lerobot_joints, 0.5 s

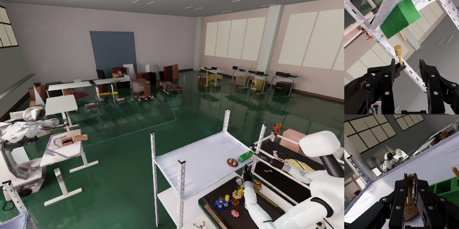R joints 49 -49 -60 52 40 -56 -37, 606 -191 420, 87 47 17, 47 -68 -56, 8. L joints -49 59 36 -77 -129 -29 43, 554 -30 374, 64 -77 -10, 62 43 65, 36. Camera -117 1122 1421, 79 -45 -42, -49 -87 0
{"right_j1.pos": 48.8, "right_j2.pos": -49.2, "right_j3.pos": -60.0, "right_j4.pos": 51.6, "right_j5.pos": 39.9, "right_j6.pos": -56.0, "right_j7.pos": -37.0, "right_grip.pos": 8, "left_j1.pos": -49.3, "left_j2.pos": 58.8, "left_j3.pos": 35.6, "left_j4.pos": -76.8, "left_j5.pos": -128.6, "left_j6.pos": -29.3, "left_j7.pos": 43.3, "left_grip.pos": 36}

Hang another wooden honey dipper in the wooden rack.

{"right_j1.pos": 50.5, "right_j2.pos": -63.9, "right_j3.pos": -62.5, "right_j4.pos": 28.4, "right_j5.pos": 35.4, "right_j6.pos": -74.4, "right_j7.pos": -19.4, "right_grip.pos": 0, "left_j1.pos": -49.3, "left_j2.pos": 58.8, "left_j3.pos": 35.6, "left_j4.pos": -76.8, "left_j5.pos": -128.6, "left_j6.pos": -29.3, "left_j7.pos": 43.3, "left_grip.pos": 37}
